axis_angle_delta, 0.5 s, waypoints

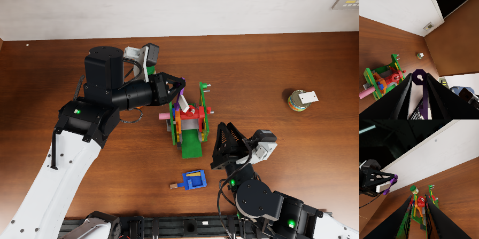R 233 -79 291, 98 16 -12, 8 -86 -50, 23. L 338 32 320, 42 -80 -42, -35 -57 74, 27. Camera 67 31 785, 36 0 -93, -2 -100 -1

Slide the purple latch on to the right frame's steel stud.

right position: 0.1 -0.5 0.3; rotation: 0.47 -0.22 -0.86 1.8; gripper: 2.4
left position: 0.3 -4.6 -3.1; rotation: -0.42 0.58 0.69 13.4; gripper: 0.0
